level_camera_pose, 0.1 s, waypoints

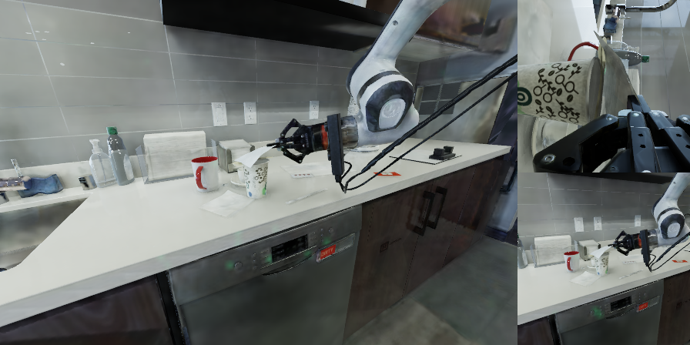R 34 90 526, -97 16 19, -16 -99 6, 2. Camera 252, -1 31 95, 100 4 0
R508522382403516519484401506002

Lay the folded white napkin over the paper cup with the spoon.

R511527381403516519484401503000
